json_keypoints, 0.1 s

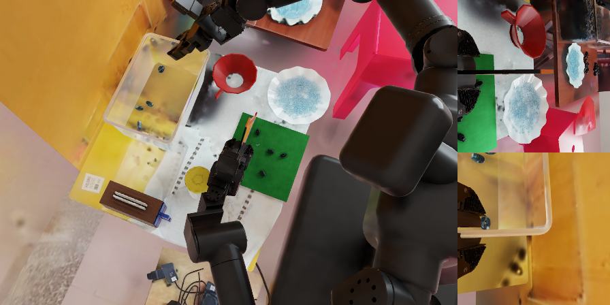R 632 -319 109, 64 14 -76, 2 -99 -16, 6. L 349 -92 127, -4 -86 -50, -100 6 -2, 4. Camera 252 300 1317, 10 -29 -95, -95 -32 0
{"right": {"points": [555.1, -335.3, 199.3, 631.8, -306.5, 110.7, 632.2, -331.6, 106.5]}, "left": {"points": [354.0, 11.7, 187.7, 337.3, -91.4, 127.2, 361.6, -92.8, 127.7]}}

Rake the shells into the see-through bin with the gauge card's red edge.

{"right": {"points": [556.7, -334.6, 196.0, 633.7, -308.6, 107.1, 634.0, -328.3, 103.9]}, "left": {"points": [356.9, 8.7, 183.5, 342.7, -94.7, 123.4, 362.7, -95.7, 123.7]}}
